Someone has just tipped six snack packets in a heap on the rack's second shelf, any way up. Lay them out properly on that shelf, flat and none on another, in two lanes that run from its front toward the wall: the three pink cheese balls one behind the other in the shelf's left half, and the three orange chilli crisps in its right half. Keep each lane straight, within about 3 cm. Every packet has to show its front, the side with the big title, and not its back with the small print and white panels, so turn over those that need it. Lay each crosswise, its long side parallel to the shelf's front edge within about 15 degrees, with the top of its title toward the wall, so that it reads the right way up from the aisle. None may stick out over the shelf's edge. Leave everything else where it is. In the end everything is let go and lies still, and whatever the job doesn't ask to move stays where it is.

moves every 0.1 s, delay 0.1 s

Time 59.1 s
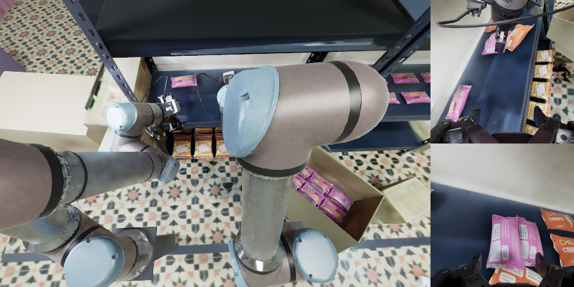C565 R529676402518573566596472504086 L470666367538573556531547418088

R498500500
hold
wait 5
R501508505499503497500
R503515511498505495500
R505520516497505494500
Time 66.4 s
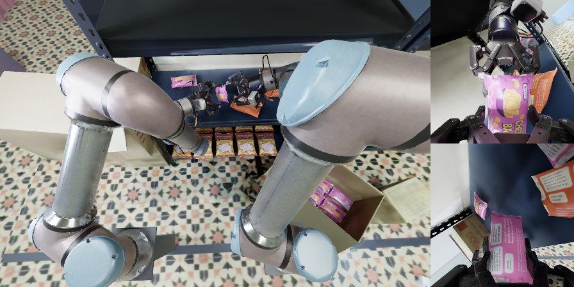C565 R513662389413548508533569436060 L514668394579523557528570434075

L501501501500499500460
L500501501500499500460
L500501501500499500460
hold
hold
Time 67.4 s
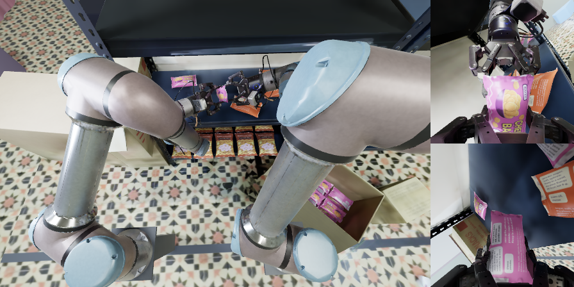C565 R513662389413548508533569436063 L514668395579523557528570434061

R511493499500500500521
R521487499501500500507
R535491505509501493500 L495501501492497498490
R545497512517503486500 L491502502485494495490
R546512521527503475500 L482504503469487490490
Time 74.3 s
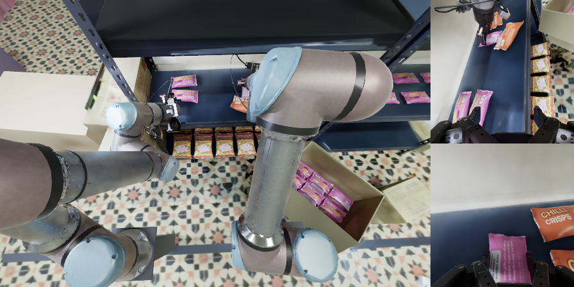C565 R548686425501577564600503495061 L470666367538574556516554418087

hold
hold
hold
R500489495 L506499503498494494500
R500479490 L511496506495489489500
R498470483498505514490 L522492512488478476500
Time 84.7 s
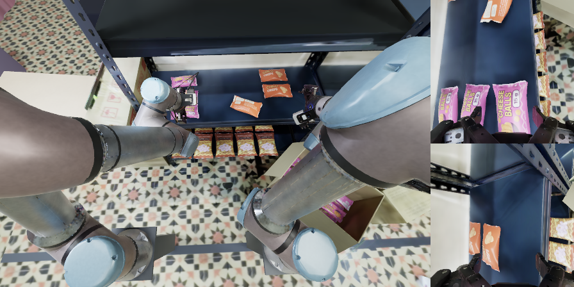C565 R597666381493573568507568427087 L475679381518588544503545411086

L615496517498517482500
L617498517487521481500
L618499517479525481500
L615500515470529482500
L612500514463532483500
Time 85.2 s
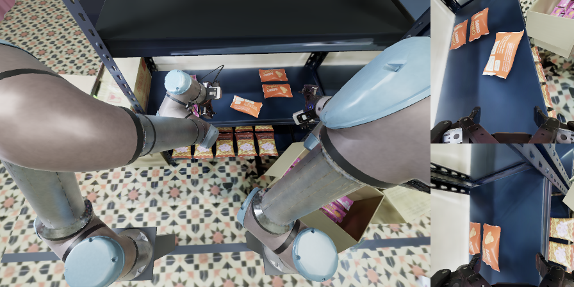C565 R597666381493573568507568427087 L509678387541584534494540408087

L598500512463530486500
L585499510464528488500
L563502505473520491500
L546506502481514494500
L528506500489508496500
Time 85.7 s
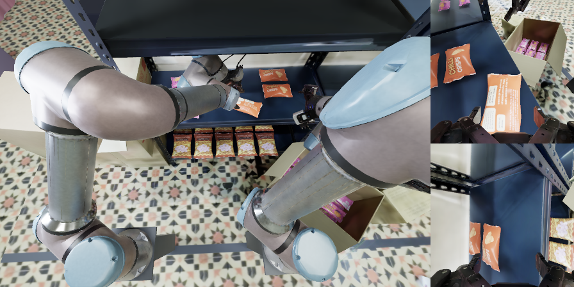C565 R597666381493573568507568427087 L537678391557582489470509405087

L516505499494504498500
L509503499497502499500
L505502498
L503501498
L502501498
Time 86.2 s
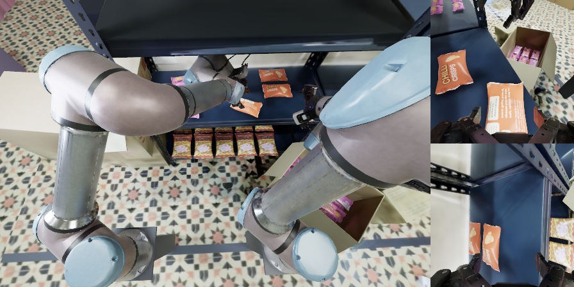C565 R597666381493573568507568427087 L542679391558579481465503406087

hold
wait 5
L505508499
L511516498
L516523497
L519527496
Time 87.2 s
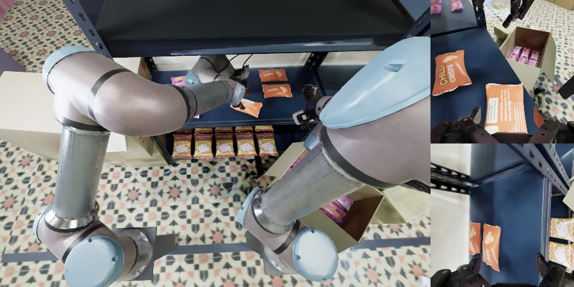C565 R597666381493573568507568427087 L544681390558579480465502406087

L518525496
L517522496
L513517497
L509512498
L506508499501501500460
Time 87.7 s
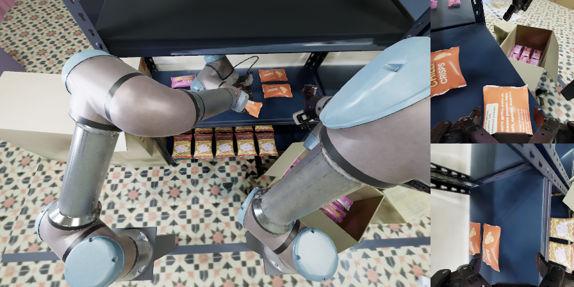C565 R597666381493573568507568427087 L549688389558579480465502406087

L504505500501501500460
L502503500501501500460
hold
L501501500500500500460
L500501500500500500460
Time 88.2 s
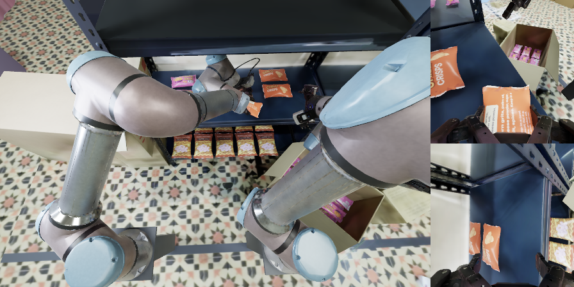C565 R597666381493573568507568427087 L550690388558579480464503407075

L500501500500500500460
L496489501500500500460
L492477501
L496470504497484502490
L501464507495469504490
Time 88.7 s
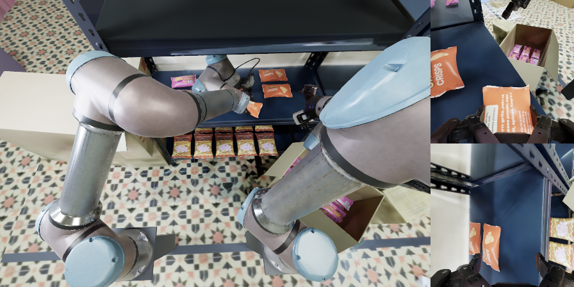C565 R597666381493573568507568427087 L550689388558579480464503407074

L508467510491453503490
L515471511488443502490
L519475513485436497490
L522478514482433493490
L524479514478433487490
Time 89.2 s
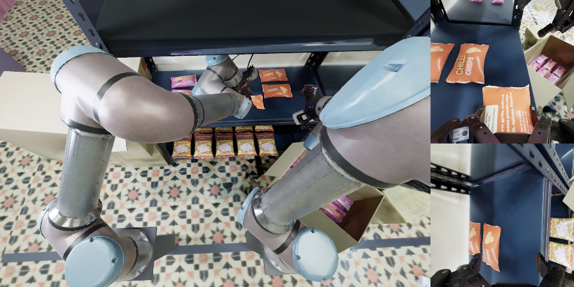C565 R597666381493573568507568427087 L552681391559581497503494400074

L525480514475434482490
L526480514470437477490
L526481514467440473490
R491492504501499506500 L526483513462445469490
R482483508502497513500 L526484513458449466490
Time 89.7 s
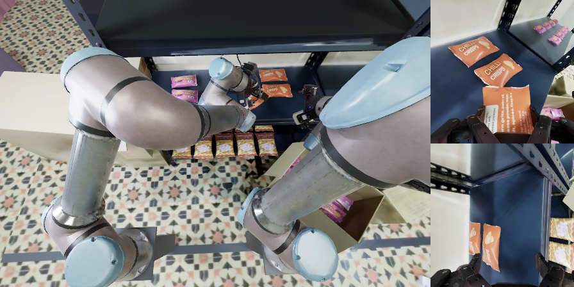C565 R597666381492573568507568427087 L560675396566572523565462434074

R464466515503494526500 L527484513454455464490
R449451522503492537500 L527483513450461463490
R444449526503491540500 L527483512446467463490
R443451528502491539500 L526483512443473463490
R455467526501493529500 L525483511440479465490
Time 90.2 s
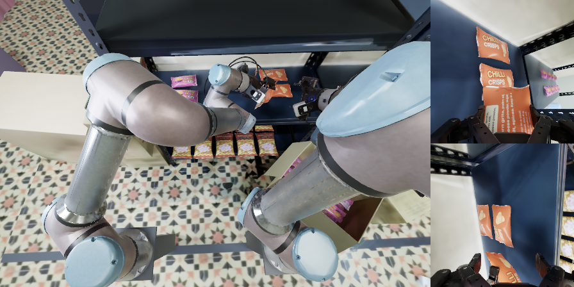C565 R585657386469566568493570429087 L568670400578557525560420495074

R466483523500495519500 L524484511439485466490
R478494516500497511500 L521485509442490471490
R488499511500498505500 L518487508447495475490
R494501506 L513490506458498481490
R497500504 L510492504467500486490
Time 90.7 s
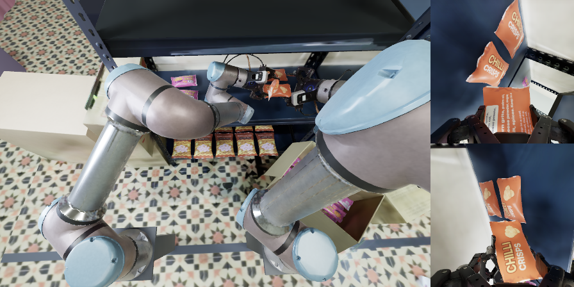C565 R575651392453558566482567428087 L576666403592539509528420553074

R499500502 L506494503479500492490
L503496502487500495490
L501497501493500498490
L500498501497500499490
hold
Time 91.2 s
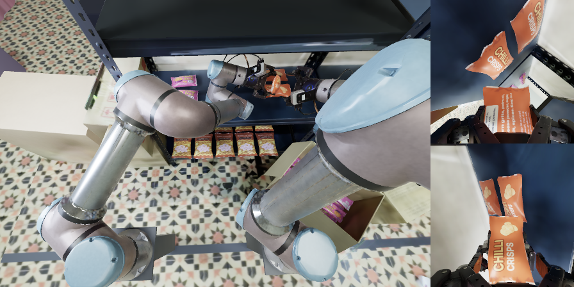C565 R575651393452558566482567428087 L578665403595531502521432570074

hold
hold
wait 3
R495506506501502501500
R490511512503503502500
R486516517503503502500
